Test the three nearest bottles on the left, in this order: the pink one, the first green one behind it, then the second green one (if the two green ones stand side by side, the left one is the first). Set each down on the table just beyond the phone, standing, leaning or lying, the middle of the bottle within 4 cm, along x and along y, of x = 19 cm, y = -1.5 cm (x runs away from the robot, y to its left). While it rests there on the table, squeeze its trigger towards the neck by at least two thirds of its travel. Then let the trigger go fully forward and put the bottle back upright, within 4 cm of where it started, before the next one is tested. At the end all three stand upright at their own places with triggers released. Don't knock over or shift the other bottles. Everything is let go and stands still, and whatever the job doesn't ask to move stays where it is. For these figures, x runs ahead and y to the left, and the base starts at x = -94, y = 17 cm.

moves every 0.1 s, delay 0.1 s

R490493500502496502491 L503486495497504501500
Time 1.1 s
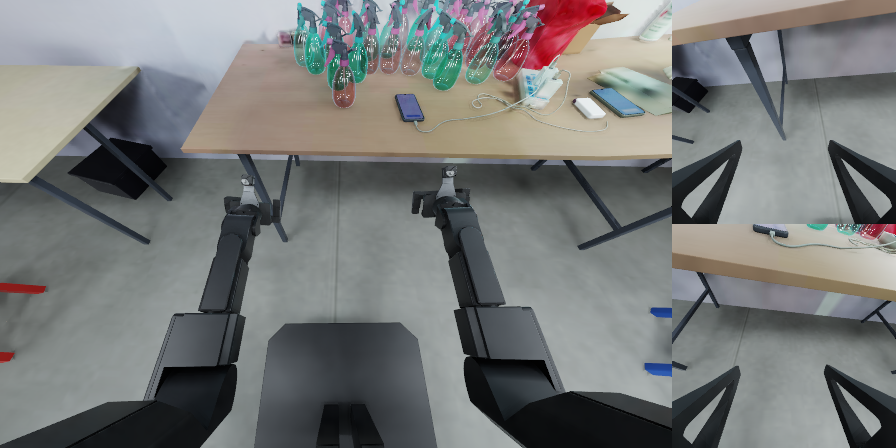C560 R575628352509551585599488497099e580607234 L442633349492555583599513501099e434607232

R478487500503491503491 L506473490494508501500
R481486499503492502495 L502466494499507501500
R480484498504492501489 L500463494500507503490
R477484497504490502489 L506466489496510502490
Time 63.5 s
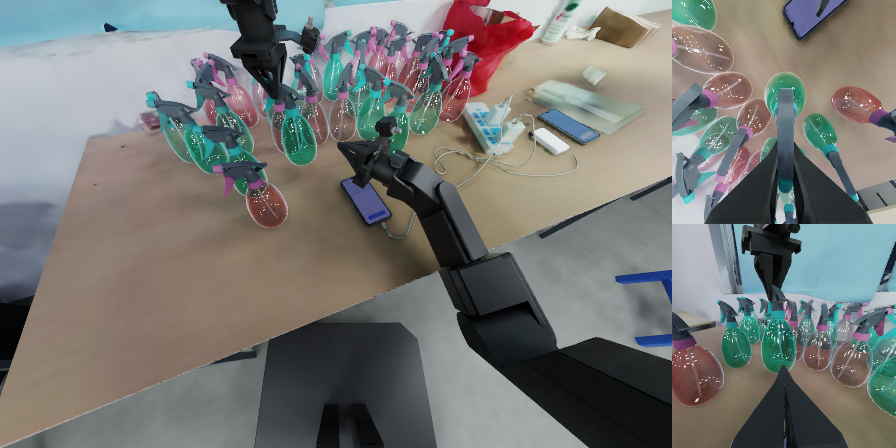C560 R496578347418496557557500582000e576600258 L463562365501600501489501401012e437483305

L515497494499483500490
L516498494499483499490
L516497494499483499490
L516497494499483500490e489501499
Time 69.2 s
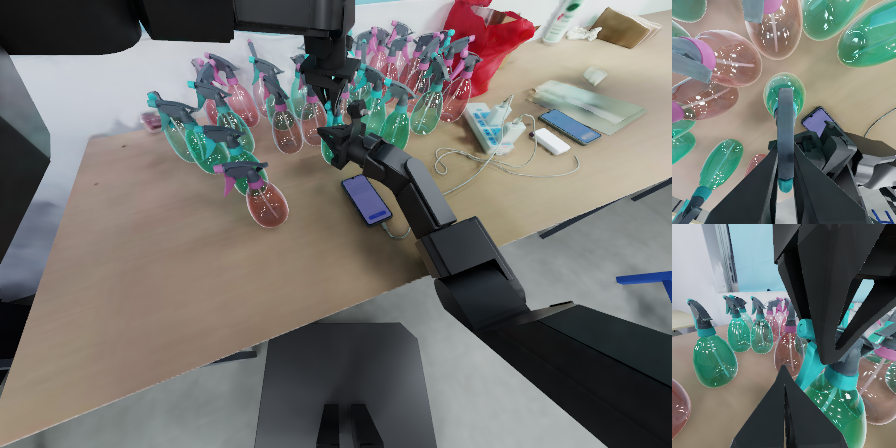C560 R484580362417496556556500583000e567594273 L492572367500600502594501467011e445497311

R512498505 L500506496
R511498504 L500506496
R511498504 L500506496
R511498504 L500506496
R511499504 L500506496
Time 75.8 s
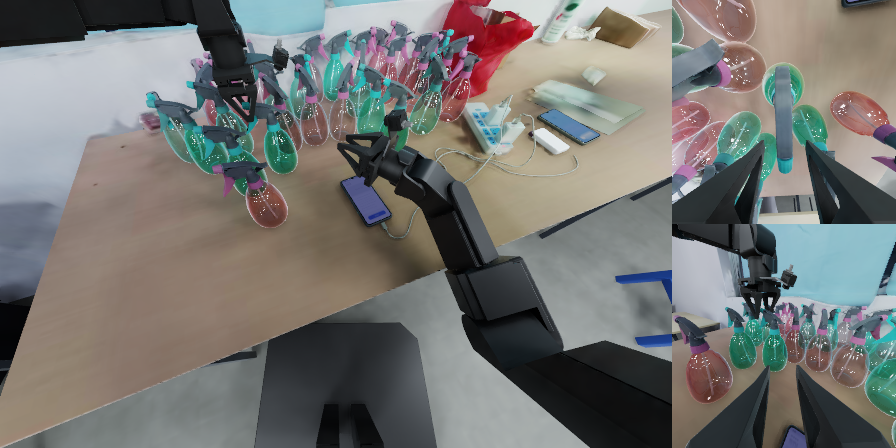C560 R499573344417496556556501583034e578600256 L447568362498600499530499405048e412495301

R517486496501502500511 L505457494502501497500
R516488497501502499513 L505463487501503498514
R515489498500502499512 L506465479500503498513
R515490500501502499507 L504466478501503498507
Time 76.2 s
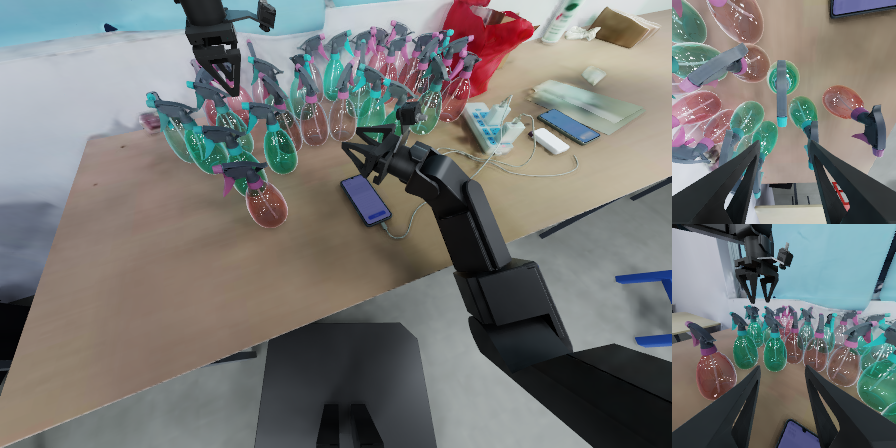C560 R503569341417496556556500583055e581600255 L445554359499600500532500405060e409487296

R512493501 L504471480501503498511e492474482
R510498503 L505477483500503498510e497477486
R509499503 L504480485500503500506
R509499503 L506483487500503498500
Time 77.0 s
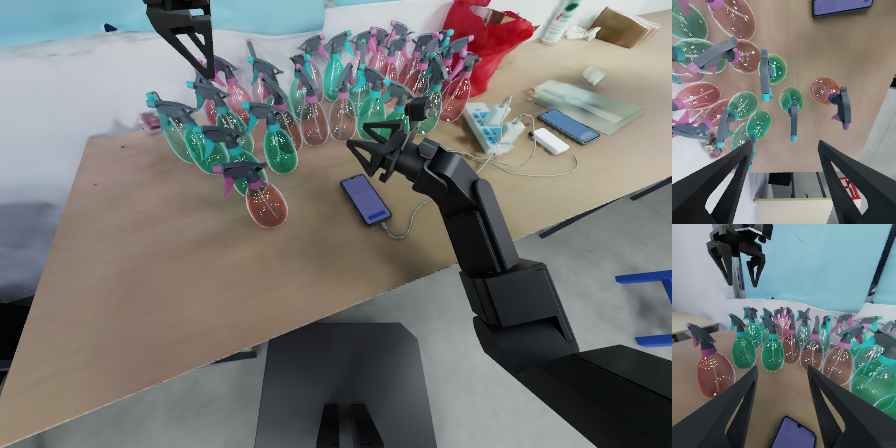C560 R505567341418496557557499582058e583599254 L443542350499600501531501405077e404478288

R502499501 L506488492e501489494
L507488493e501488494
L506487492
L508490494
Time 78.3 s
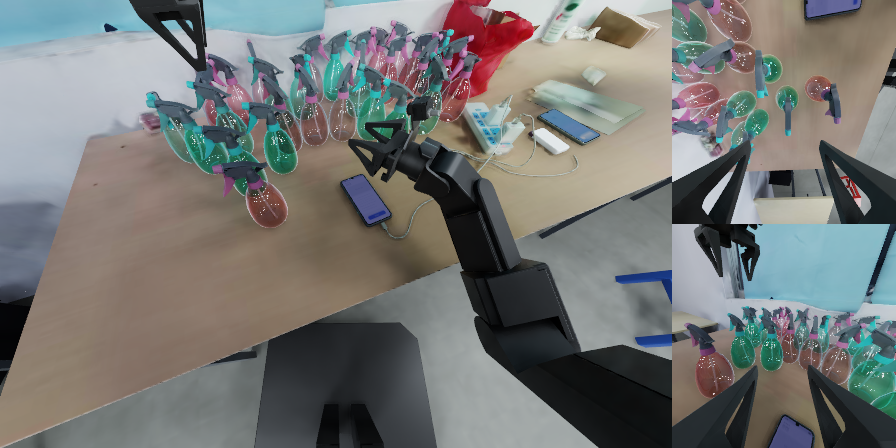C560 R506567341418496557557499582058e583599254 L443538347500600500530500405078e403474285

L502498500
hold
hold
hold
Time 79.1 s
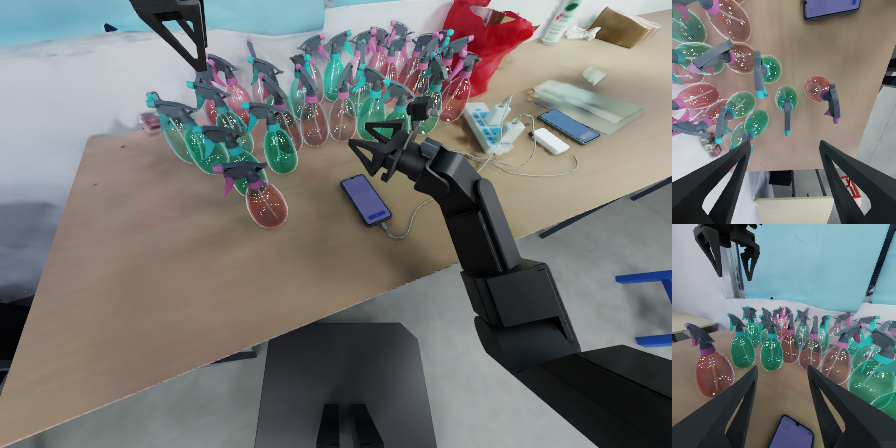C560 R506567341418496557557499582058e583599254 L443538347500600500530500405078e403474285

hold
hold
hold
hold
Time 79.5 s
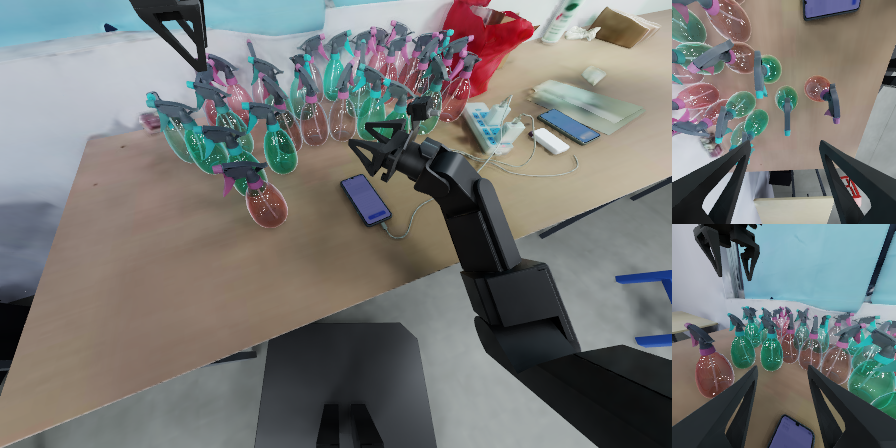C560 R506567341418496557557499582058e583599254 L443538347500600500530500405078e403474285

done
